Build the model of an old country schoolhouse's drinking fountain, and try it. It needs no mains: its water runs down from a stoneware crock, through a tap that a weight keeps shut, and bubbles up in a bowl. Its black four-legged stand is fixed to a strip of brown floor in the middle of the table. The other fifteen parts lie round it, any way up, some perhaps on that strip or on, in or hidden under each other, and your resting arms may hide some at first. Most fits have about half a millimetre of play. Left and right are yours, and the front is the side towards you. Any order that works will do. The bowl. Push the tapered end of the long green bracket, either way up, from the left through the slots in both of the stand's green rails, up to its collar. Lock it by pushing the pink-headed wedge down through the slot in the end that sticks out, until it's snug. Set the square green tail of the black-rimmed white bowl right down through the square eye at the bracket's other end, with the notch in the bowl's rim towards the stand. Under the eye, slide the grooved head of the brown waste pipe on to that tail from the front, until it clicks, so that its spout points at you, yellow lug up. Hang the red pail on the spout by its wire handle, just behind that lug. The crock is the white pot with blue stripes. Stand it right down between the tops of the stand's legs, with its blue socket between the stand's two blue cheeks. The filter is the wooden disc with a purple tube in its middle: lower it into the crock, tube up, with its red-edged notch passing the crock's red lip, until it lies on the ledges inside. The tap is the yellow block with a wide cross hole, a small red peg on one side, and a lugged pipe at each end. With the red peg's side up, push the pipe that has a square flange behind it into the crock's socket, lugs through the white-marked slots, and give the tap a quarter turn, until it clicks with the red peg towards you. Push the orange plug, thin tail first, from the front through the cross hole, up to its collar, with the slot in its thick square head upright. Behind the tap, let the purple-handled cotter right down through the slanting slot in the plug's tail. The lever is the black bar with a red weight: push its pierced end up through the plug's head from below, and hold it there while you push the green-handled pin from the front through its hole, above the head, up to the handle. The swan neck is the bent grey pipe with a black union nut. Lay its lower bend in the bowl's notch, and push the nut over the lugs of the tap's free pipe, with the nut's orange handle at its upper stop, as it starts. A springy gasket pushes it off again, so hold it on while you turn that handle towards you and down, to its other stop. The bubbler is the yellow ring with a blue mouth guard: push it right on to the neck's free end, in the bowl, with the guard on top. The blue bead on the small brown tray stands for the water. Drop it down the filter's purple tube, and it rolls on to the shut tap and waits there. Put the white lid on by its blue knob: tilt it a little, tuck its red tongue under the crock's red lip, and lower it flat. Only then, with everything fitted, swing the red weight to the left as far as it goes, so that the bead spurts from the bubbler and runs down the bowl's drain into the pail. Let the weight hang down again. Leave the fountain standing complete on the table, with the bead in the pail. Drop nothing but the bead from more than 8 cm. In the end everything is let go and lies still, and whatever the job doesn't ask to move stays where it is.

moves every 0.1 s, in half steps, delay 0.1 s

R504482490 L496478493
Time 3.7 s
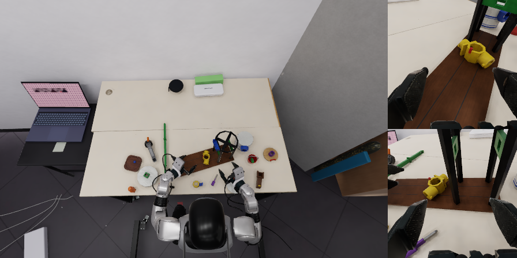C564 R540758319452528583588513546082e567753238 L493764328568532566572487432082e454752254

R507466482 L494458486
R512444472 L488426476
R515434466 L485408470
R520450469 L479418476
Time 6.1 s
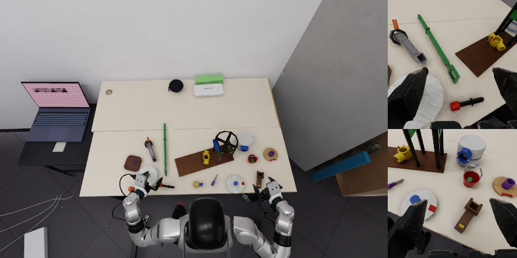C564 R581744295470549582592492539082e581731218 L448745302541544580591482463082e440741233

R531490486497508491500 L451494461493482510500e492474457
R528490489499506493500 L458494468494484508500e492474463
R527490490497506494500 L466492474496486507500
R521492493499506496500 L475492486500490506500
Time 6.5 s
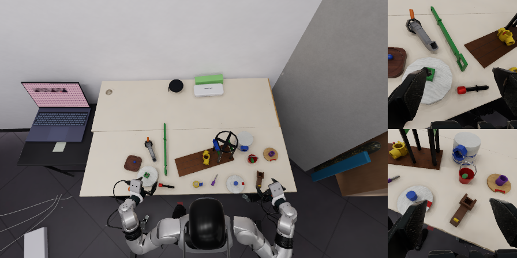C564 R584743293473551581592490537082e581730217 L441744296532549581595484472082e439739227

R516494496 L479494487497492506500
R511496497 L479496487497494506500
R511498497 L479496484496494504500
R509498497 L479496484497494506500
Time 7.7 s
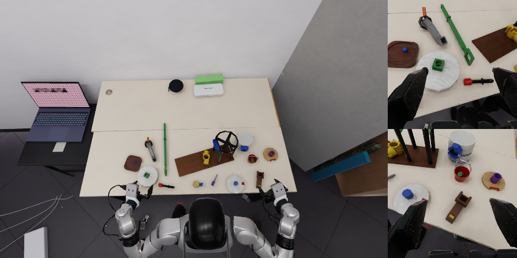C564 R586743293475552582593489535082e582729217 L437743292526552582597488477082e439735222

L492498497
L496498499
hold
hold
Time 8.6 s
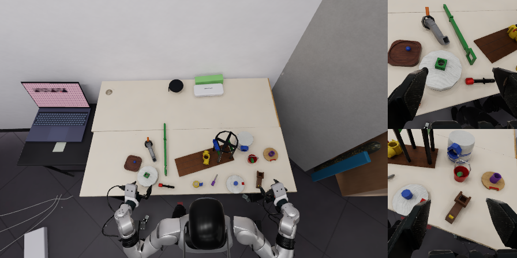C564 R587743295477551583594489533061e583729219 L436743292524552582597488479082e439735222

R509524567491522520500
R506524555490518518500
R499530554483518517500
R492530564480520514500
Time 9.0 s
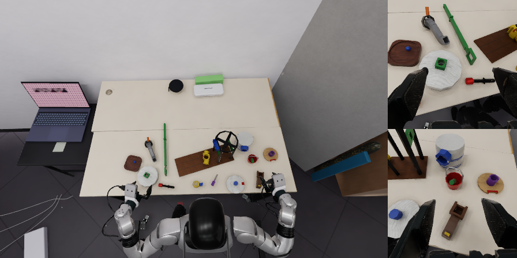C564 R589746305482553583598499522060e587732230 L436743292524552582597488479082e439735222

R487528569479518512500
R482536562469520511500
R480540562462522507500
R481534538470514504500
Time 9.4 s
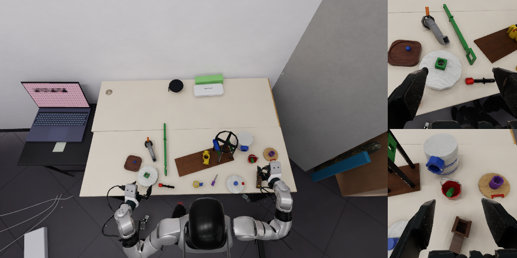C564 R586747320488561579599508509060e588733247 L436743292524552582597488479082e439735222

R476540535466512500500
R470536544465514498500e479482590
R466522542472508500500e484478578
R464528535469508497500
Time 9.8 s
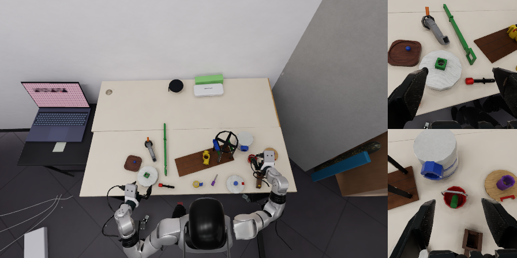C564 R582752327495574567600509498060e584731264 L436743292524552582597488479082e439735222

R460518548472508494500
R454510553475508494500
R461522538476508493500
R466522528483506494500e474480539
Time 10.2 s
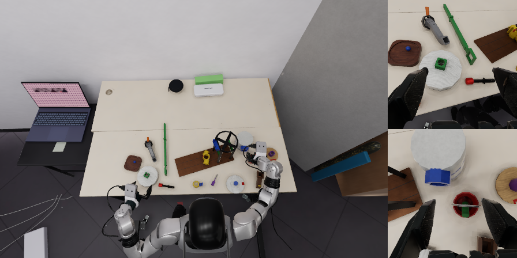C564 R576756335501583555599505491060e579727275 L436743292524552582597488479082e439735222

R467514529490504496500e483478528
R473504529496504496500
R473502527497502497500
R473498524
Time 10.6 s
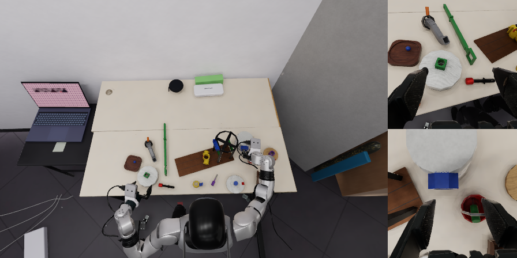C564 R572760338504587549599503487060e576725280 L436743292524552582597488479082e439735222

R480496520501498496500
R480494520503498494500
R479492521504498496500e496484510
R480490522504498496500e497482508
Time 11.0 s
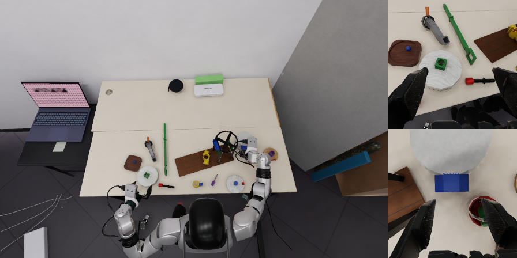C564 R571762340506588547599501485060e574725281 L436743292524552582597488479082e439735222

R480488517
R479488515504494501500
R481484513504494501500
R487482513506496500500
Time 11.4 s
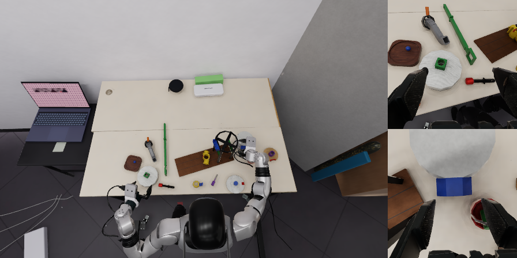C564 R570763340506588547599501485060e574724282 L436743292524552582597488479082e439735222

R490480513507496499500
R489480514507496499500
R489482511506496500500
R493490507
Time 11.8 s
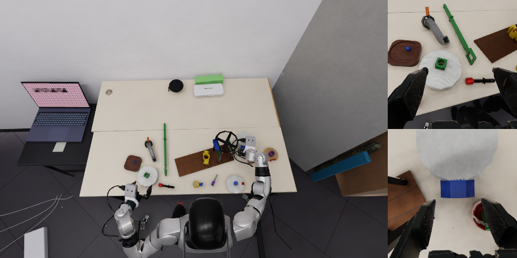C564 R569761342506587549599501486060e574723282 L436743292524552582597488479082e439735222

R496496501
hold
hold
hold
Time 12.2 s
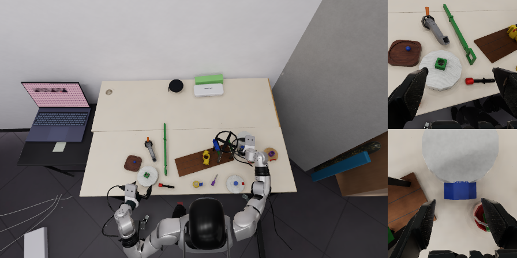C564 R568761342506587549599501487060e574723283 L436743292524552582597488479082e439735222

hold
R503512506
R504522510501502499500
R510522510
R511520509
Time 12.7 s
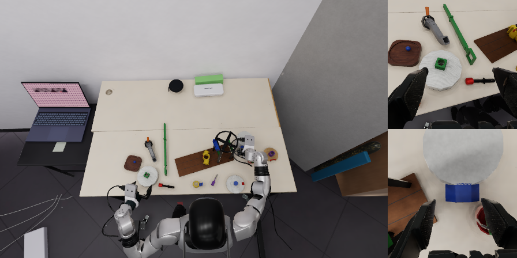C564 R568762343506586550599501487060e573723283 L436743292524552582597488479082e439735222

R511522506
R510522507
R507514507
R508512506
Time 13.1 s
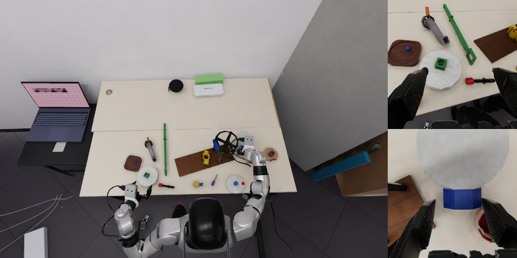C564 R569766344506586550599501486060e573723283 L436743292524552582597488479082e439735222

R507514507
R507516507
R508512506
R508506503
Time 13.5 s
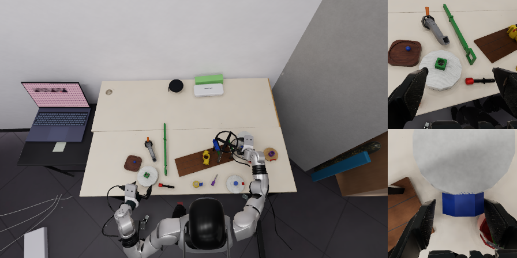C564 R569768345506587550599501486060e572723284 L436743292524552582597488479082e439735222

R506502500500502497471
R504502501500502497471
R503502500501502499483
R503502500500500500488
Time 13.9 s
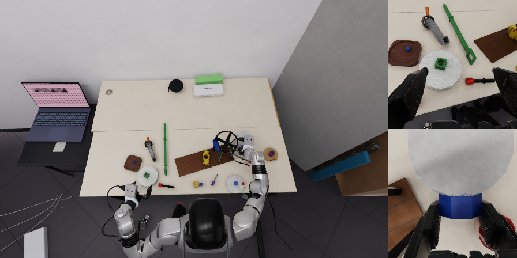C564 R569768346507586550599500486044e572723284 L436743292524552582597488479082e439735222

R501500501500500500488
R503502500499500499488
hold
hold
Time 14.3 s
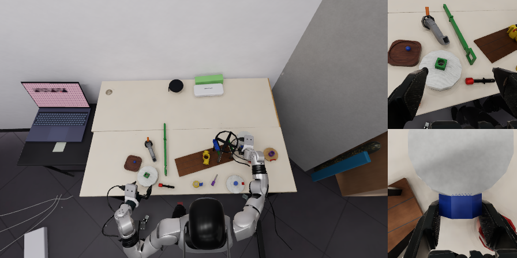C564 R569768346507586550599500486044e572723284 L436743292524552582597488479082e439735222

hold
R503482500 L507500507501502493500
R501462499 L515500513504506487500
R500434500 L529500522507510476460
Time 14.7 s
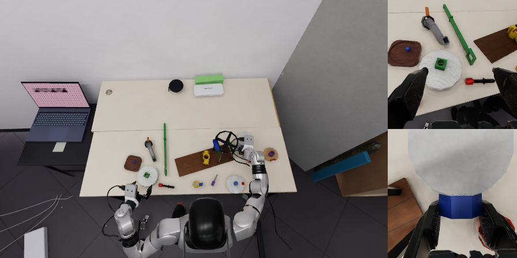C564 R570767345508587548599498486044e571722284 L437743293526551582596487477082e439735223

R499410504506502503490 L538498524510514470460
R497424506507500504490 L532498519507512476465
R500436500506500506490 L537496520507514473485
R503434497506498506490 L545492526510518468495
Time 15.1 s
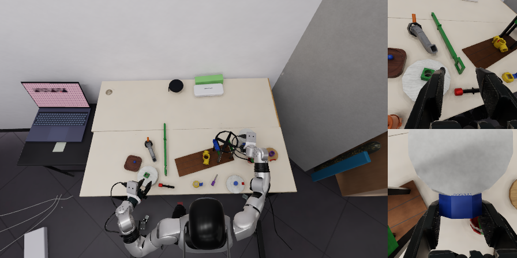C564 R570756345508587548599499486044e573718285 L442742297538542582592475470034e439738227

R511426492517496511490 L553486532515522461500
R517428483527494516490 L555484530515522461500
R513432482537492520490 L556480529513524462500
R499430490545490526490e557518438 L558478527513524462500
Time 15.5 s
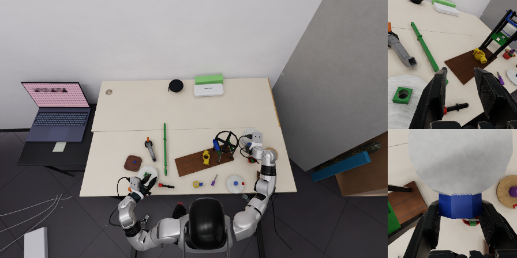C564 R575748341504583556599505486044e578717280 L450739302555525580581459457034e440742232

R493428496549492527490e550518437 L556474526513526462500
R493424499552494527490 L558472525515526461500
R482420498553492529490 L556468523513528462500
R490414496553494526490 L558466522513528462500
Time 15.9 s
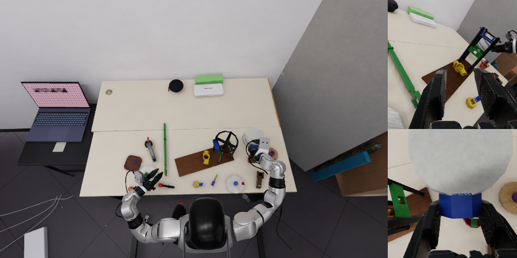C564 R575741338489565575597524493044e586723268 L460733308570502571561447442034e442745241

R489406494556494523490 L556464520513528465500
R486404491556492520490e502540467 L556462518513530465500
R482408490556490515490e493546476 L555460516515530466500
R478414486554488512490 L554458515513530468500
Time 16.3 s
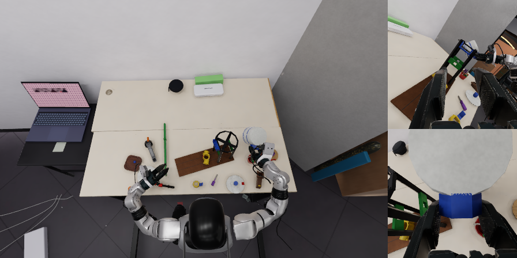C564 R572731337479543588593536505044e587729262 L467728311578485561543442431034e445747248

R473426481551486506490 L554458512512530466500
R462432481551482506490 L552456510512530469500
R452440480552480505490 L554452509510532468500
R449448477549480505490 L556448509513534468500
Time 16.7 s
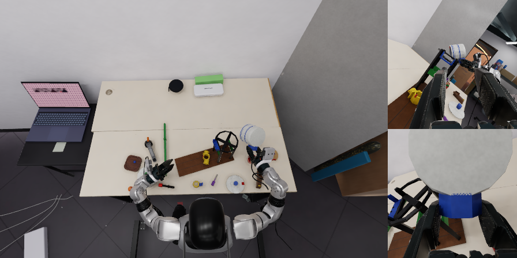C564 R566724334469519593590537523044e584737258 L475721314581467548522441422034e449748256

R442456473548478506490 L559448506512536466500
R439460472548478506490 L561448505512538469500
R438466471545480509490 L561444502510538470500
R435472471542480509490 L561442502510538470500
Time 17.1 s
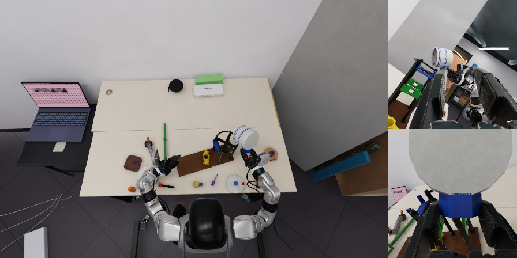C564 R554719329456491589583533544044e577746253 L485711316580447528493445417034e454747266

R434478470541480510490 L562442501509538472500
R435482471538480510490 L562444498509540475500
R435486471537480512490 L554452495507534482500
R437488472534480512490 L545460495506528486500
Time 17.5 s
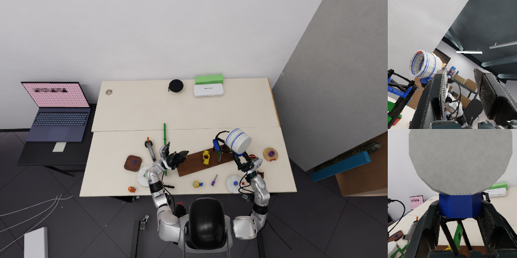C564 R545718326450473582576530557044e569752250 L493704317576436513472450418034e459745272

R438492474531482512490 L530474493504518490500
R441496477528484512490 L520482492504512496500
R442500478525484512490 L514488492506508497500
R445502478524484510490 L513488490504506499500
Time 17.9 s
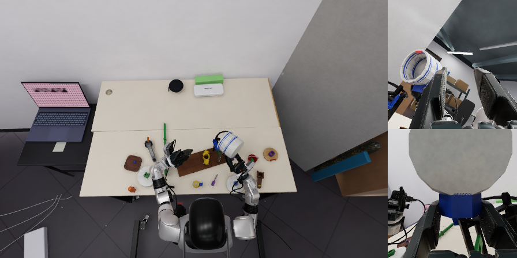C564 R536717323445456572569526568044e561756249 L495702317574434509466451420034e461744275

R445504478521484507490 L513488490504506499500
R448504478520484506490 L513488490506506500500
R449504477517484506490 L510488493506506500500
R454504478517486506490 L506494494
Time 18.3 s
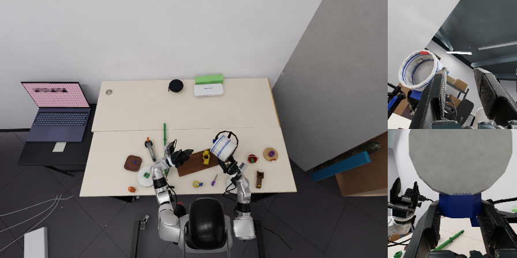C564 R528719321442448562562521575044e555757249 L496701316574433506464452420034e462743275

R454504478516486504490 L501498499
R458506480516488504490
R458504480514488503490
R459502478514488503490
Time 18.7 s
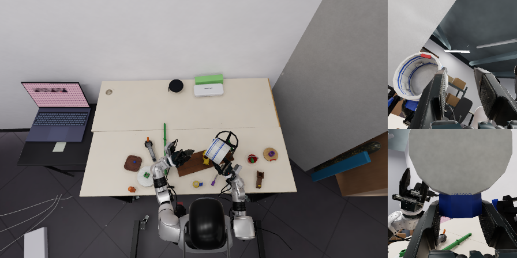C564 R522722320440443556558517580044e552758249 L496700316574433506464453420034e462743276

R459502478514486503490
R463502480514488503490
R473498484511490503490
R476498484508492503490
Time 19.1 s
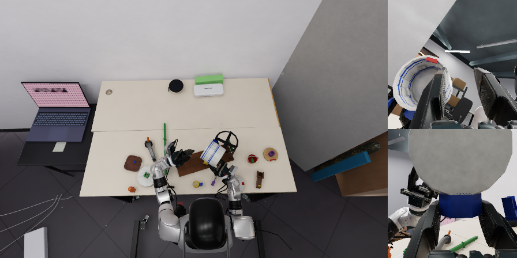C564 R517724318437440549554512583044e549758250 L496701316574433506464453420034e462743276

R478496486507492501490
R476496484507492501490
R479496484507492501490
R478496483508492503490
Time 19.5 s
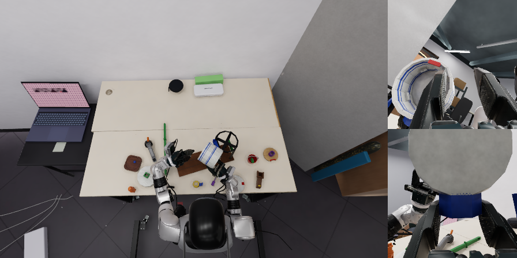C564 R514725317435439547552510585044e548758250 L496701316574433506464453420034e462743276

R479496484507492504490
R482494487507494504490
R489492489506494503490
R490490490503496503490
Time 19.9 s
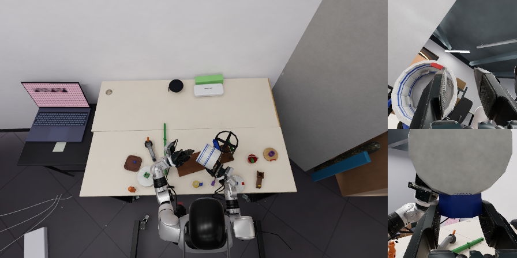C564 R513725316435438544550508586044e547758250 L496701316574433506464453420034e462743276

R492490489503496503490
R493490490503496503490
R493490490504496504490
R494492491
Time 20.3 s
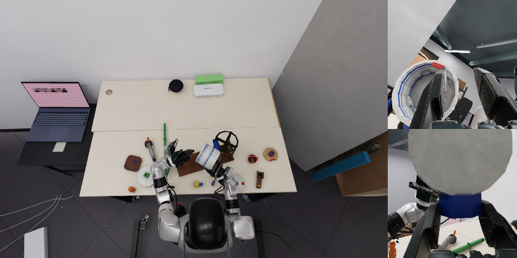C564 R512725316434438543549508587044e547758250 L496701316574433506464453420034e462743276

R497492494
R500496497
hold
hold
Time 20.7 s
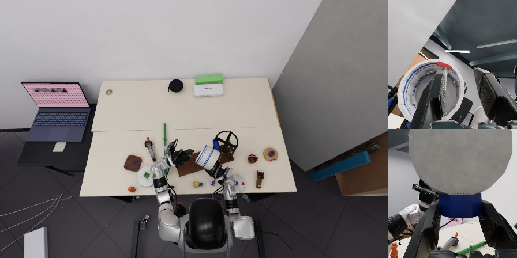C564 R511724315435437542549508587044e547758250 L496701316574433506464453420034e462743276

hold
hold
L517500492
L530500485501500499500
L527500485
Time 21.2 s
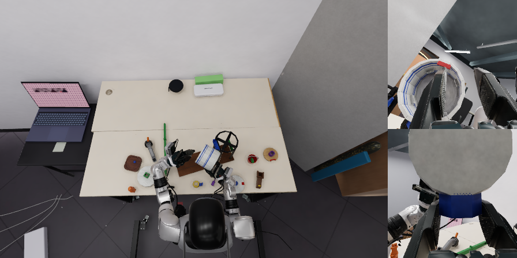C564 R512724315435437542549508587044e547758250 L499701315574433506463453420034e463744275

L523500486
L523500486501502499500
L524500485
L521500488
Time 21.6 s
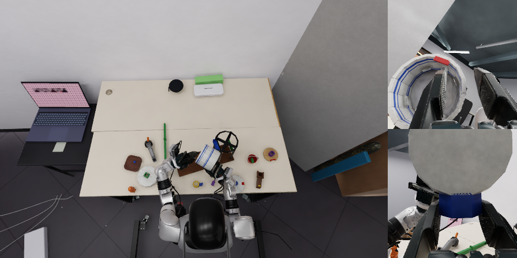C564 R512724315435437542549508587044e547758250 L502700313573432505462454420034e466746274

L514500492
L514500492
L517500492
L518500490
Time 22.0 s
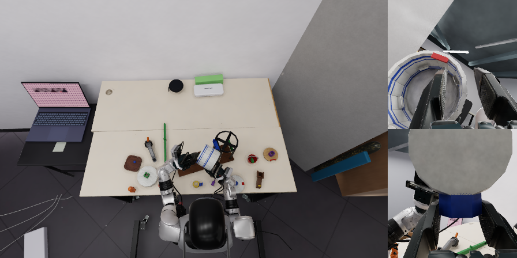C564 R512724315435437542549508587044e547758250 L504700312573432505463454419034e468747273

L517500492
L511500494
L507500496
L503500497500500500466
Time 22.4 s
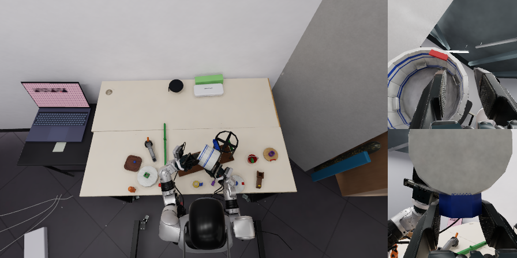C564 R512724315435437542549508587044e547758250 L506700312573432505463454419034e469747273

L504500496500500500466
L503502497500500500480
L504502496500502500489
L504502499500502500489
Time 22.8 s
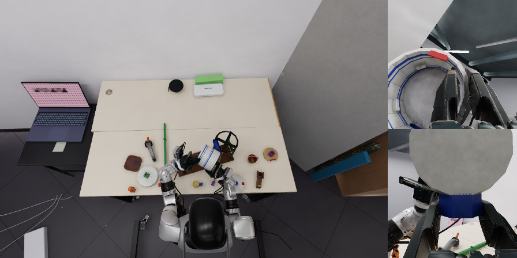C564 R511724315435436541548508587044e547758250 L506700311573432505463455419012e469747273

L504502499499502501489
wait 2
R500502500499500499522
R500502500499500499522
R499502499499498499516 L497496497
